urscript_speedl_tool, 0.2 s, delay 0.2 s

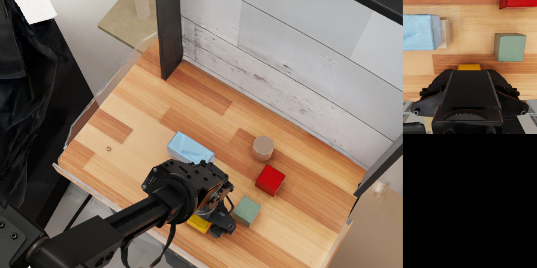R 0 750 172, 1 100 0, 83 -1 -56, 46. Camera 773, 0 93 36, 100 0 0

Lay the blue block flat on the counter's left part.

speedl(in_tool([0.009, -0.031, -0.145, -0.03, -0.05, 1.48]), a=5)
rq_move(13)
